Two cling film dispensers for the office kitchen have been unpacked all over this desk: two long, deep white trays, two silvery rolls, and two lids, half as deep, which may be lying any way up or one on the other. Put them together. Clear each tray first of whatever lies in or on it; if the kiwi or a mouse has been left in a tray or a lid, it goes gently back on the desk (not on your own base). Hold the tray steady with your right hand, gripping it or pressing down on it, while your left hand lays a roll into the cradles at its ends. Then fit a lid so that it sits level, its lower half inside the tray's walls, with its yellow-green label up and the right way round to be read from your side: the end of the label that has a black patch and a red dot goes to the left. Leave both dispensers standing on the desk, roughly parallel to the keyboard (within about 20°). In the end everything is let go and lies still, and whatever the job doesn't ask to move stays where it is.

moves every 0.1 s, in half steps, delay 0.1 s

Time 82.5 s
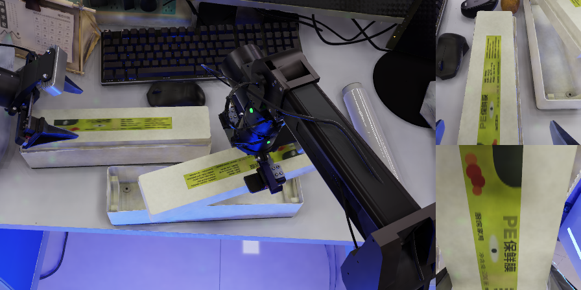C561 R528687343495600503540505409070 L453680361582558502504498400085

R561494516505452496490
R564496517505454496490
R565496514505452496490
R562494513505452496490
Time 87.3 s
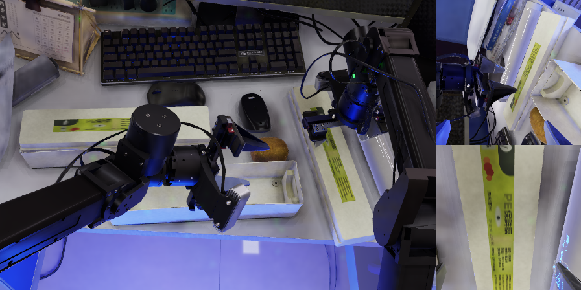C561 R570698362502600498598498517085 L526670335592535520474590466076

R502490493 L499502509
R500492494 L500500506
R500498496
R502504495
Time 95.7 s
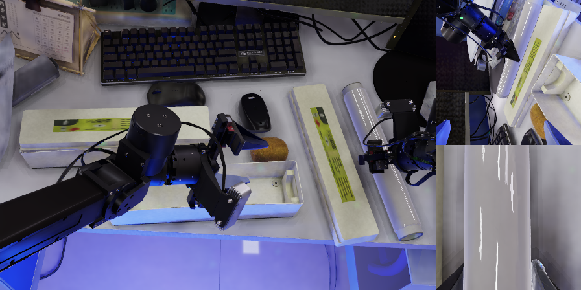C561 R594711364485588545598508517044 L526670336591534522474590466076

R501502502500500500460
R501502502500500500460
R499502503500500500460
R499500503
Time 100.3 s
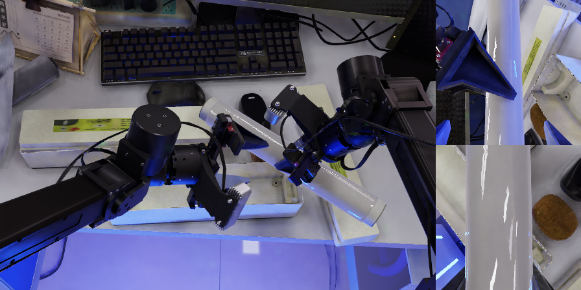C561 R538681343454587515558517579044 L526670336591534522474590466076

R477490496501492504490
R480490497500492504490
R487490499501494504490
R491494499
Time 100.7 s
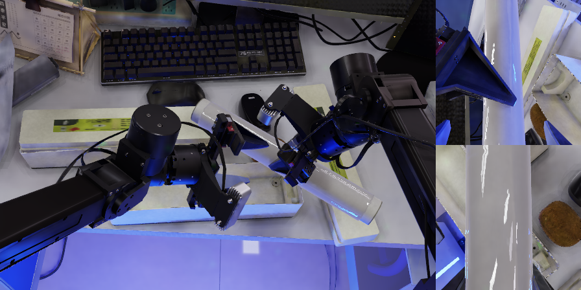C561 R536680342453587513555518581044 L526670336591534522474590466076

R492494501
R492494501
R492496501
R492496501
R494494500
R494494500
R494496500
R494494500
R492494501
R492494501
R494494500
R494494500 L510510509501500497500
R494494500 L521518516500500496500
R494494500 L517516511
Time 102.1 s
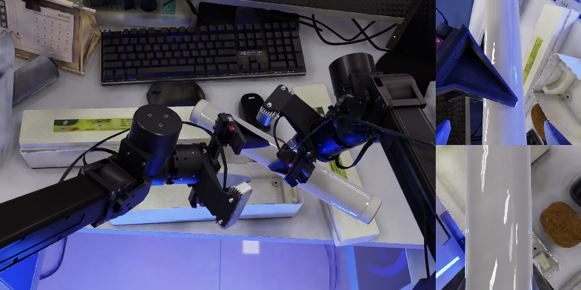C561 R535680342453587513555517582044 L528672338591534522475591466076

R494494502 L516508509
R494494500 L519502512
R496496501 L518506513
R496496501 L514506508
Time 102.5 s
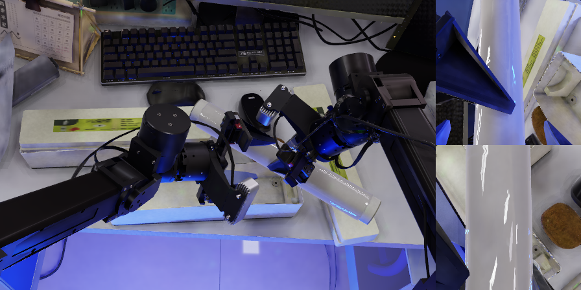C561 R535680342452587513555518582044 L531674340592533522476591467076

R496496501 L511504507
R496496501 L511504507
R496496501 L512506508
R496496501 L510506505
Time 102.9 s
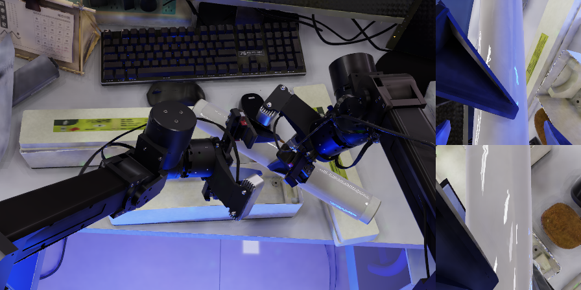C561 R535680342452587513555518582044 L532674342592532522476591467076

R496496501 L508506504
R499498503 L507504502
R499498503 L504504500
L502504499
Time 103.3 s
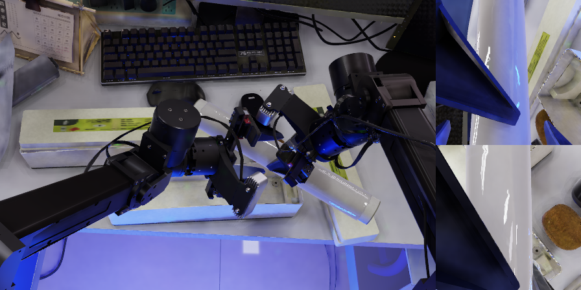C561 R535679342452587513554518582044 L534675343592532522476591467076

hold
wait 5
L500500500500500500460
L500500500500500500460
L500500500500502500460
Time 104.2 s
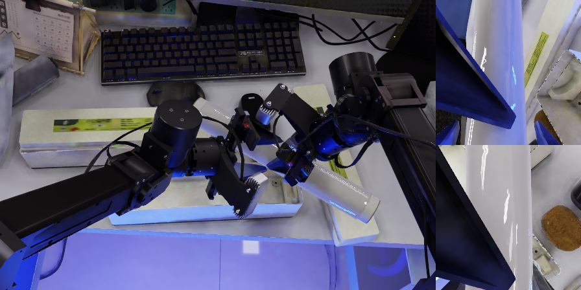C561 R535679342451586513554518582044 L534675343592533522476591466053

L500500500500502500460
L500500500500502500460
L499500498500500500460
L499500498500500500460
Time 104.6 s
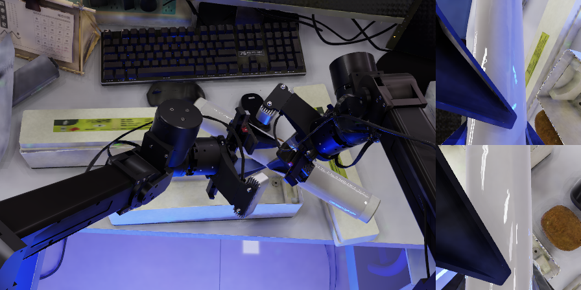C561 R535679342451586513554518582044 L534675343592533522476591466043

R499500498498500501529
R499500498498500501529
R499500498500500500524
R503508497499502496506 L502492499
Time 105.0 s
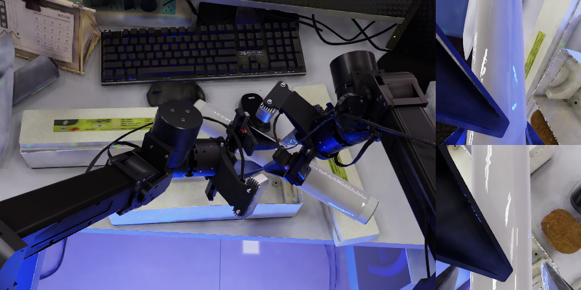C561 R534678342450585514553518583071 L534677343591534522474590465043

R505508496 L502490499
R507506497 L502490499
R507506497 L502490499
R510492498 L501490502
R515478499 L501490502
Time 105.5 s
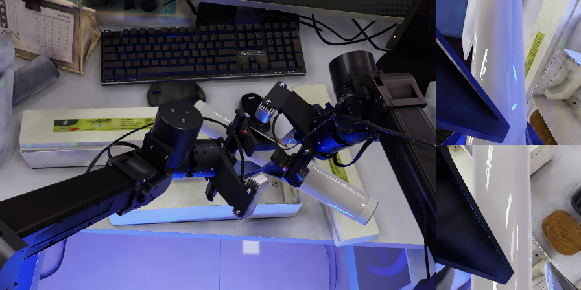C561 R534678342450585514553518583071 L534677343591534522474590465043

R520460497 L473492512494494502490
R524452495494500496500 L444492521484484508490
R519468495494500496500 L446492520486486507490
R522490490500488500500 L442490522486484509490
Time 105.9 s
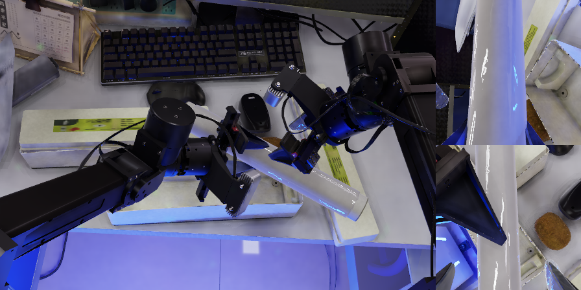C561 R536667344450585516554516583071 L527677346588540526473586457043

R526504490505476502500 L438500517481482511490
R524504495507478502500 L447500513483486511490
R521522494507476502495 L442502517482484509490
R523540493509470501495 L435504520481482511490
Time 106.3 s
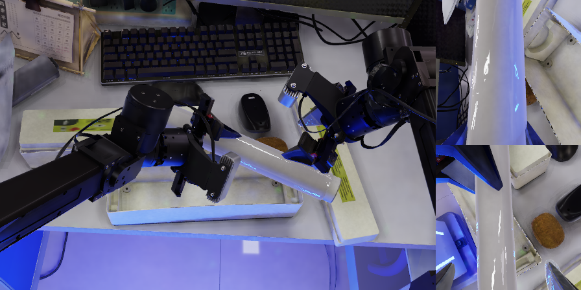C561 R539666343445583513542513590070 L516680349582550528472578444043

R519540493506476500500 L450496514486486507490
R522546496507474502500 L445498512482484509490
R526556495510468505500 L436498511478482508490
R521548494505474502500 L452494507483486506490
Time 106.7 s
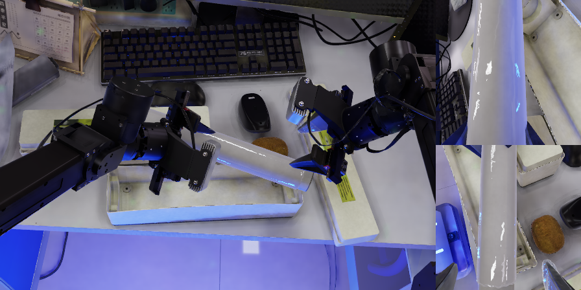C561 R543674342440580508525509596067 L505682351574560529473567431043

R521552492507472502494 L453492500481486505490
R522562490510466503494 L452490490474484503490
R528578489510462505500 L461488481467482502490
R529576491510464505500 L473488478468482501490
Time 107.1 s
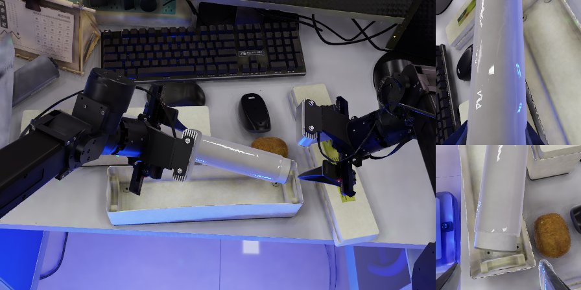C561 R546683341438578503509503600062 L497683351569567528478556420043

R518552491508474504500 L489490481477490500490
R507526489503486501500 L498490477476490498490
R503510490499494498500 L503490473470486499490
R503508490 L505494468463484499490
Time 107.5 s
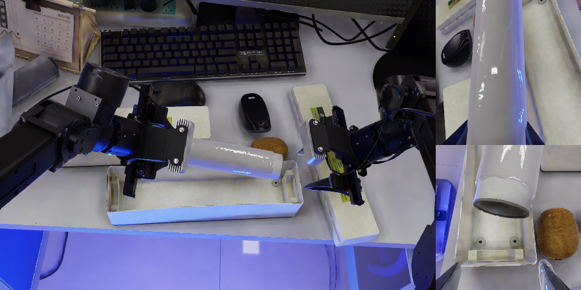C561 R549690341436576500495497600062 L494682347565572522485541410043

R503508490495498498500 L507496467461482499490
R503508490493500498500 L509506467461482499490
R505508490493500498500 L510508469466484500490
R504508488493500498500 L508506476474490499490
